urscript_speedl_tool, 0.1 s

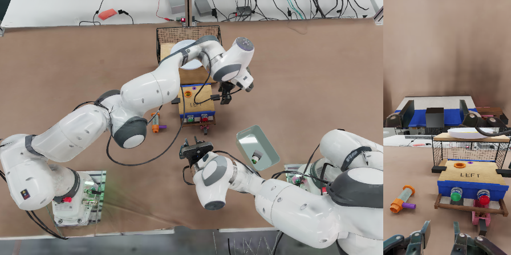R -8 957 359, -19 50 85, 97 0 22, 36. L 137 953 581, -12 99 -1, 10 1 -100, 63. Camera 1055, -1 91 40, 100 1 0

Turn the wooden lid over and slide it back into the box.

speedl(in_tool([0.000, 0.000, 0.000, 0.00, 0.00, 0.00]), a=5) # right
rq_move(148) # right
speedl(in_tool([0.003, -0.001, 0.001, 0.00, 0.00, 0.00]), a=5) # left
rq_move(63) # left
